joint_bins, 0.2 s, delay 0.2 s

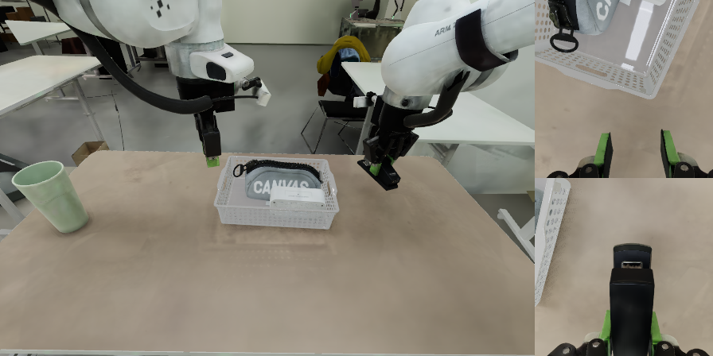R joints 34 1 -20 -123 0 123 -3, 525 -278 122, 1 0 -100, 33 -95 0, 28. L joints -26 -4 -6 -117 1 114 39, 458 122 194, 2 1 -100, -94 -34 -2, 43. Camera 26 8 485, 78 -1 -63, 0 -100 2

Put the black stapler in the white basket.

132 127 133 131 127 125 108 1 133 117 133 116 128 130 125 135
